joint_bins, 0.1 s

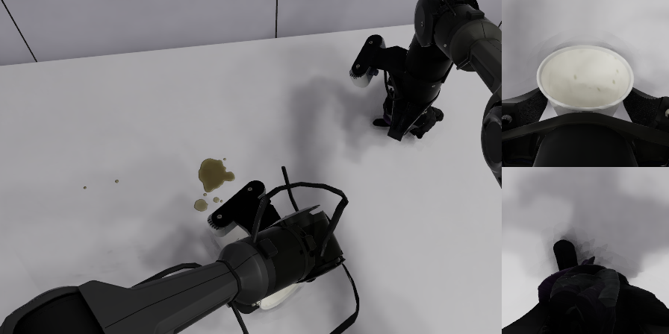R joints -4 130 -97 0 59 -57, 444 -328 24, -1 0 -100, 79 -61 -1, 37. L joints -66 134 -99 20 62 -105, 250 -77 39, 23 13 -97, -50 86 0, 91. Camera 7 -15 838, 43 -8 -90, -17 -98 0

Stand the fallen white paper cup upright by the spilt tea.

128 128 128 128 128 128 0 128 128 128 128 128 128 217
